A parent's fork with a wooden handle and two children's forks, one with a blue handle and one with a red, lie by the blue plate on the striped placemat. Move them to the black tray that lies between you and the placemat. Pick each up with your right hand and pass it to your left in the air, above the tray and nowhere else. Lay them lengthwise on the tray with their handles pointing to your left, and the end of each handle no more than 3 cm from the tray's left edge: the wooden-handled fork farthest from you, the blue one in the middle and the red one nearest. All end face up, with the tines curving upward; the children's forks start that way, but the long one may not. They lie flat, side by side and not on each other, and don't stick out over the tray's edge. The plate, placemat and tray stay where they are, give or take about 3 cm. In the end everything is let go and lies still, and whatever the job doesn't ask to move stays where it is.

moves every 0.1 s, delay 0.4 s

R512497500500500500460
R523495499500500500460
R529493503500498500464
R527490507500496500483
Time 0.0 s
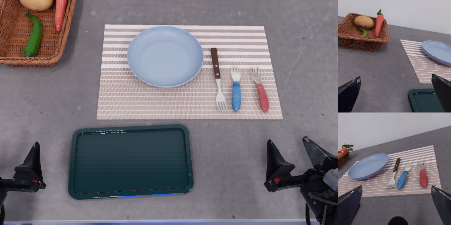C561 R561644312471518594592532522088 L433646310516518597597477488088

R529485510503495499494
R511488520504496497500
R493495530504496496500
R487499536503499497500
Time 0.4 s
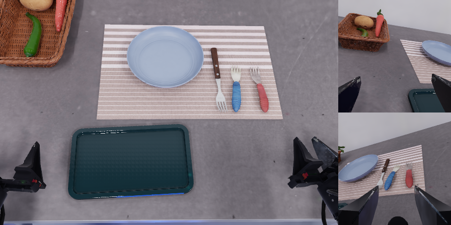C561 R572645313475521595592534517043 L433646310516518597597477488088

R496497526503502498500
R493496525502503498500
R485500529499502498500
R481504533496502497500
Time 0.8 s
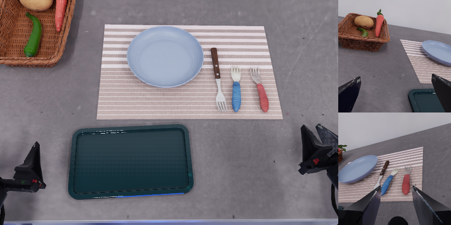C561 R572645322469522593592533523040 L433646310516518597597477488088

R489501525498502498500
R488502525497502498500
R484506528495502497500
R480508533494502497500
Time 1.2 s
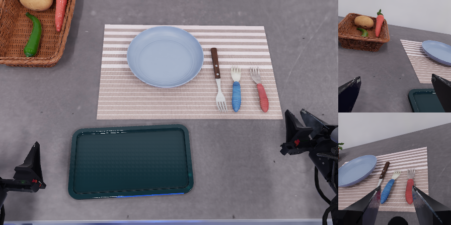C561 R566647331470525592593531521040 L433646310516518597597477488088

R488507524495502498500
R487507523494502498500
R483509527493502497500
R480511530492501496500
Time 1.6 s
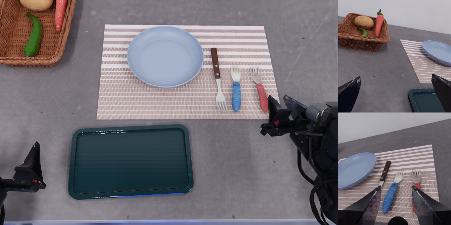C561 R559649341472531591594528519040 L433646310516518597597477488088

R483513527490502495500
R484512525488502495500
R486512522487502494500
R488513519486502494500
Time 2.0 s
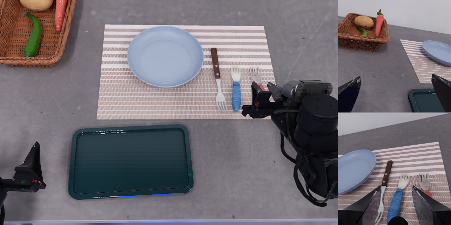C561 R554651349474538589595526517040 L433646310516518597597477488088

R489514516486502494500
R490514515486502494500
R491514514486501494500
R491514513486501494500
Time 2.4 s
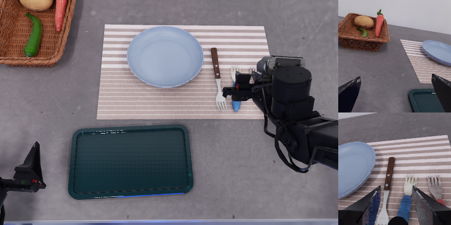C561 R547654358478551583597521513040 L433646310516518597597477488088

R492514511486502493500
R493515510486502493500
R494515509486502493500
R495515508486502493500
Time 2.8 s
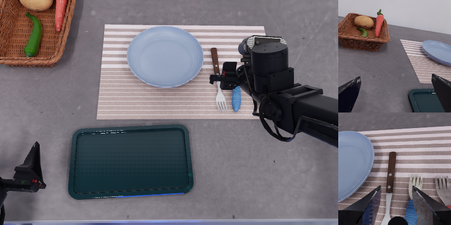C561 R542657364483566573599514510040 L433646310516518597597477488088

R495515506487501493500
R496514505487501494500
R499512503491501496500
R499511502493502496500
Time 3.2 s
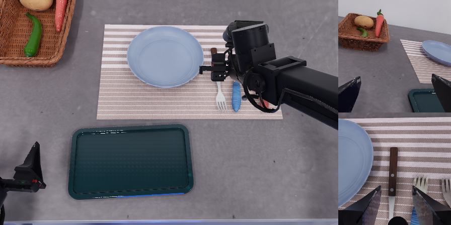C561 R539660367489576564599508507040 L433646310516518597597477488088

R499511503494502496500
R498511504494501497500
R498512504495501498500
R498512504497501498500
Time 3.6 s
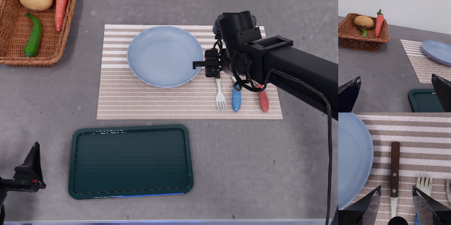C561 R538663369495584553600502507040 L433646310516518597597477488088

R498511503
R499508502
R500505503
R500504503
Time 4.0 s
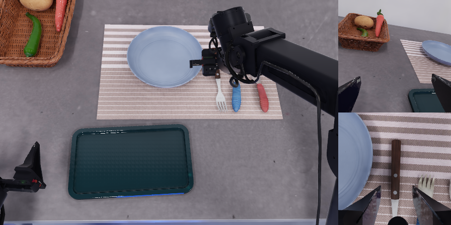C561 R537665370497587550600500506040 L433646310516518597597477488088

R500504503
R500504501
R500502500
hold
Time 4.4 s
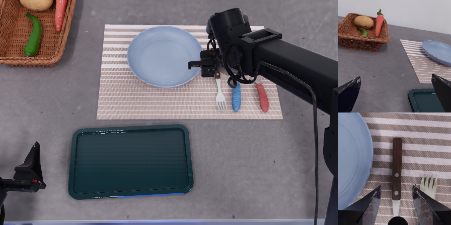C561 R536666370497587549600499507040 L433646310516518597597477488088

hold
hold
hold
hold
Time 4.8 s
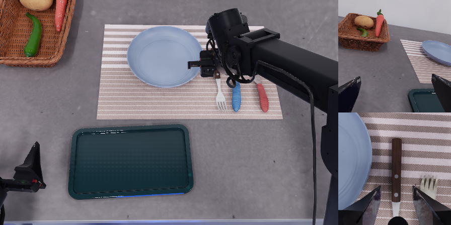C561 R536667371498587549600499506040 L433646310516518597597477488088

R500504501
R500509502
R500511503
R500511503
R500507502
R501507501
R501507501
R501507501
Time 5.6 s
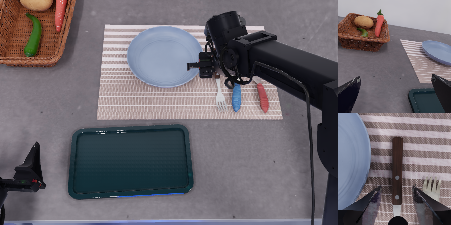C561 R536669372498587549600499506040 L433646310516518597597477488088

R501508501
R501508502
R501507501
R501503500500500500461
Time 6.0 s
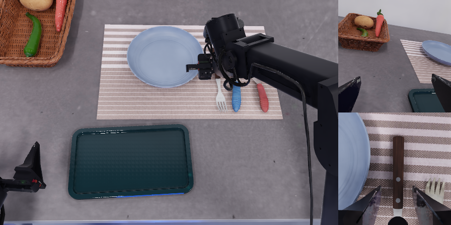C561 R536672372498587549600499506040 L433646310516518597597477488088

R501499500500500500461
R502500500500500500475
R501500499500500500488
R501500499499500500488
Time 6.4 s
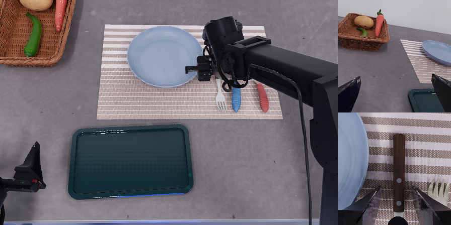C561 R535674373498587549600499506026 L433646310516518597597477488088

R501500499499500500488
R501492499 L504496504500502501460
R501483500 L507492508500505502460
R499471499500499501490 L510484511502511504465
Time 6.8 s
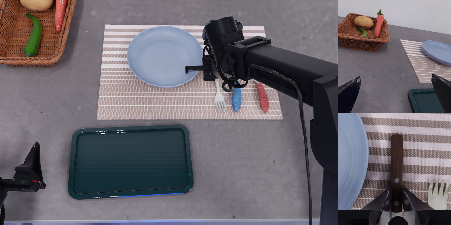C561 R535674373499587549600499506013 L433646310516518597597477488088

R498462499501498501490 L513480512503516506485
R491463492501494501490 L516483511503520507494
R486468485500491500490 L519486510503522508500
R478479476499488500490 L520489508504523508500
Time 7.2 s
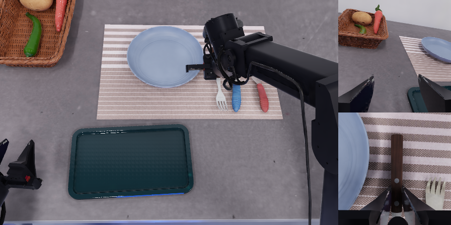C561 R536669372499588548600498506013 L435645312521522595596478484045

R473486472499487500490 L521491507504523509500
R472495470499487500490 L522494506503522509500
R472500470499487500490 L522496506503522509500
R472502471500488500490 L521499504502522508500
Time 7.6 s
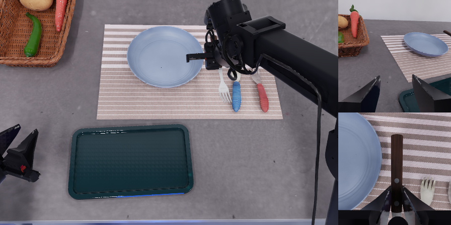C561 R533658369495587549599499511013 L439642316539524589592484464039

R472501472501488500490 L522501503501523508500
R471501472501488500490 L522503502501523508500
R472501473501487501490 L522504501501522508500
R472501473501487501490 L522505499501522507500
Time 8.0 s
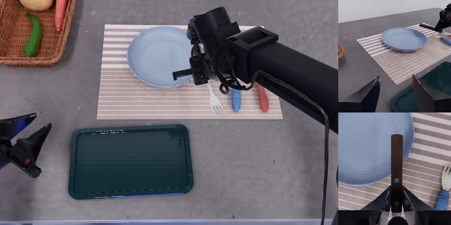C561 R524656358489588546597499526013 L446640320558528576580493441039

R472501472501488501490 L521505499500522507500
R473501473501488501490 L521506499500523507500
R475501475500488501490 L521507498500523507500
R478500480500488501490 L521507497500523507500
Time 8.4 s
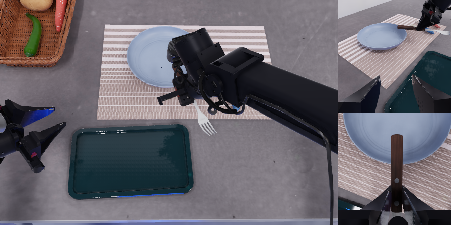C561 R514657346483588544592498540013 L454641322573535559562500422039

R480500481500487501490 L520507497500522507500
R482500483501487501490 L520507496499522507500
R483500483501487501490 L520508496499522506500
R484499485501487501490 L518509496498522507500
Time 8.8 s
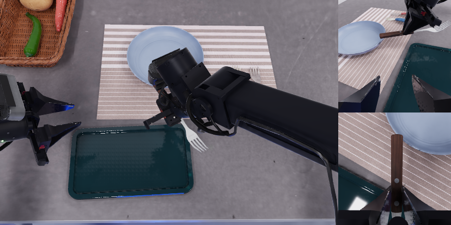C561 R505658335476588540584499554013 L462644324583544535536505407039

R485499485500487501490 L516509495498522507500
R486499486500487501490 L514509495498522507500
R486500486500487501490 L513509494498521507500
R487500487500487501490 L511510493498521507500
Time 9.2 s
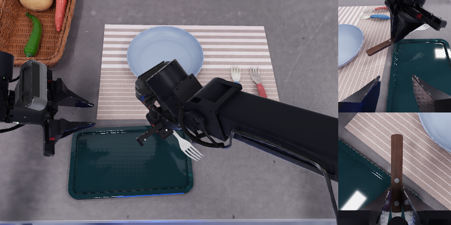C561 R500659330471588537576498565013 L468646325585551515513507401039

R487499488500487501490 L510509493497521507500
R488500488500487501490 L509510493497521508500
R489500489500487501490 L508509492497520507500
R492500492500491501490 L504507491496514505500
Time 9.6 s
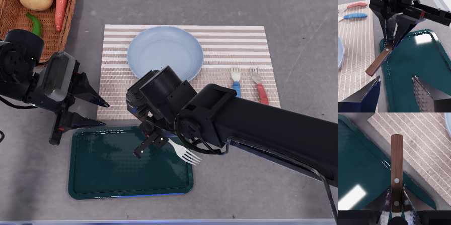C561 R495659324465588531565499576013 L474648326580560490482508402039

R493500493500493500490 L502506491496510503500
R492499493500493501490 L502506492496508503500
R492499493500493501490 L503506493496507502500
R492499493500495501490 L503507493496504502500
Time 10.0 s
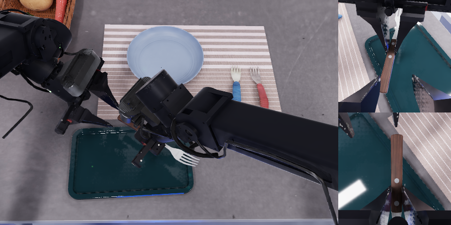C561 R493660321462588527556499583013 L478651325570566474461505408039

R492499493500497501490 L502508493496502501500
R493498494 L502507494496501500500
R495498497 L501505495496501500500
R497498499 L500503495497500500500
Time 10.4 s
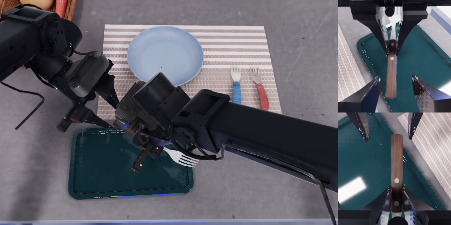C561 R491660319461589525551498586013 L478653325566568468453503412039

R498498500 L500502495497500500500
R498498500 L500501495497500500500
R497498500 L501499496497500500500
R497498500 L500499496497500500500
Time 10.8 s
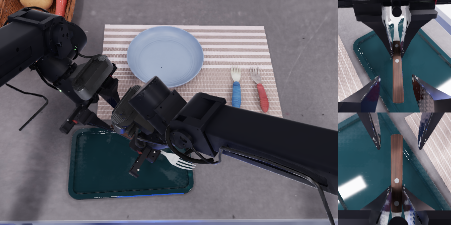C561 R490660317461589524549498587013 L479655324565568466451503413039

R498498500 L500500497
R498498500
R498499499
hold
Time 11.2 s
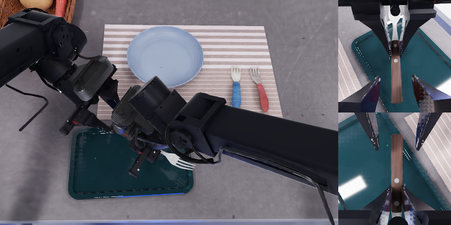C561 R490660317460589524549498587013 L479655324564568465451502413039

hold
hold
hold
L502504499
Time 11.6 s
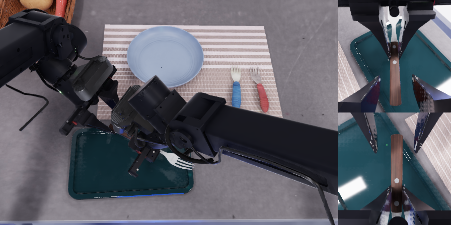C561 R489660317460588524548498587013 L479655323564568465451501413039

L505508499
L506511499
L506510500
L503506501
L502505501
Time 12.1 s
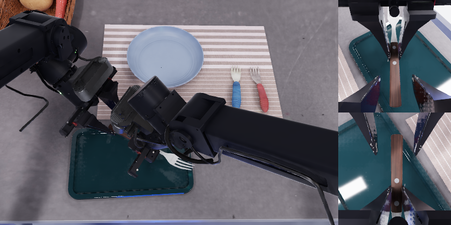C561 R489660317460588524548499588013 L479656323565567464451500413039

L503506500
L503506500
L503506501
L503506501
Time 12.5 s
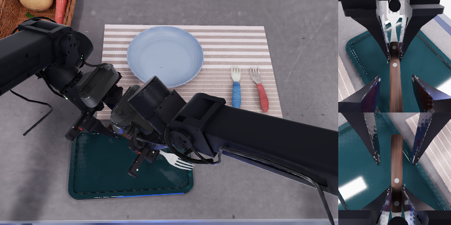C561 R489660317460588524548499587013 L481659322564567464451500413039

L503505501500500500461
L502503501500500499461
L501501501500499499476
L501500501501499500487
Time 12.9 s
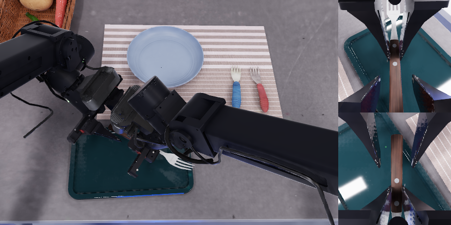C561 R489660317460588524548499588013 L482661321564567464451500413039

L501500501501500500487
L500500502501500500487
L500500502
L500500502
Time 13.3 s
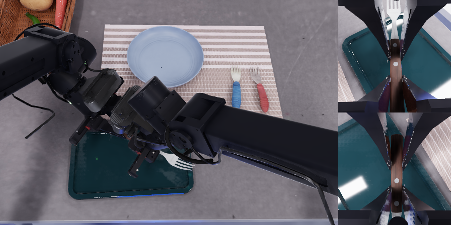C561 R489660317460589523548499588013 L482662321565567463451500413015

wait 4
R500499500500500500523
R500499500500500500523
R500500500500500500518
R502502498
R502502498
R502502498
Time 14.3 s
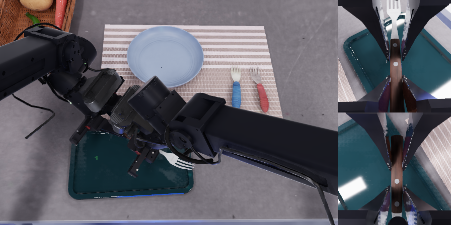C561 R489660318459588525548498587032 L483662322565567464451501413015

R502502498
R505490498
R507479497
R517477505499501500500 L498500500
R527483514498502499500 L496500500
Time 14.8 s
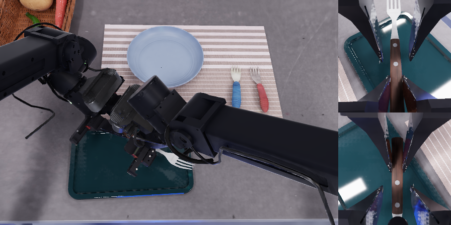C561 R489660318459588524549498587034 L482662322565567464451501413015

R535489518498503498500 L495500500
R534495519497504498500 L494500500
R531499520496506498500 L494501500
R531503521495507498500 L494501499
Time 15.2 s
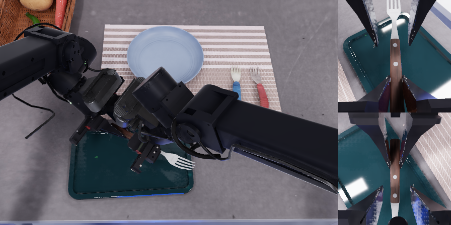C561 R492653318459588524550500587034 L482662321565567464451500413015

R522504514497505498500 L496500500
R522504514497505498512 L496499500501499500490
R525504517496506498512 L495499500501497500490
R532506522495509497507 L494499501501496500490
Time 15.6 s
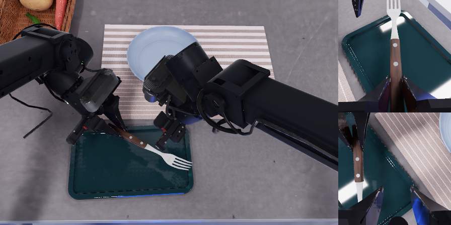C561 R505651326463590523557502582034 L481663321565567464451500413015

R523505516496506497500 L496499502
R522504514496506498500 L497499502501496500490
R525504517495507498500 L496499501501495500490
R529505519495509497500 L495498502501494499490
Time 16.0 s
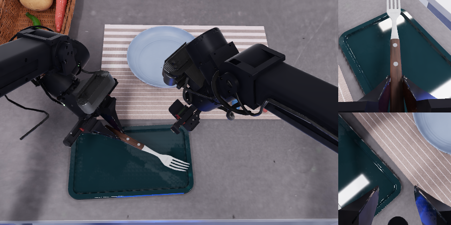C561 R514652334468592523565504576045 L479663321565567464453499412015

R527506517494511496500 L494498503501492499490
R524505515492513496500 L494498503501491499490
R523505514491515496500 L494498503501490499490
R523506512491516495500 L494498503501490499490
